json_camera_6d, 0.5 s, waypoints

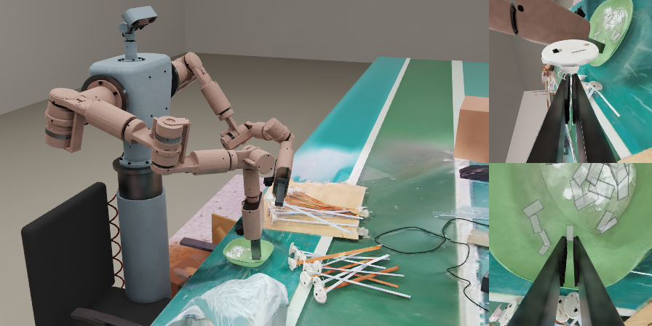R 37 282 1698, 7 94 33, 13 -34 93, 7. L 111 124 1761, -14 64 -75, -10 75 66, 2. Camera 863, 0 -94 -34
{"right": {"position": [0.037, 0.282, 1.698], "rotation": [-0.989, 0.018, 0.148, 0.133, -0.338, 0.932], "gripper": 0.007}, "left": {"position": [0.111, 0.124, 1.761], "rotation": [-0.985, -0.166, 0.037, -0.101, 0.747, 0.657], "gripper": 0.002}}

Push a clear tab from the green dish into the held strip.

{"right": {"position": [0.037, 0.199, 1.668], "rotation": [-0.989, 0.019, 0.149, 0.134, -0.339, 0.931], "gripper": 0.000}, "left": {"position": [0.111, 0.124, 1.761], "rotation": [-0.986, -0.165, 0.037, -0.100, 0.747, 0.657], "gripper": 0.000}}
